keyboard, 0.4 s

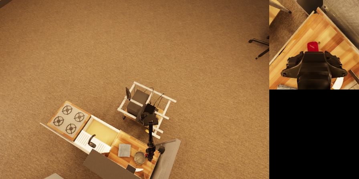R 118 1295 18, 0 100 -2, 26 -2 -97, 48. Camera 1338, 0 90 44, 100 0 0

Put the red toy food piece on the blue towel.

> f19 s3
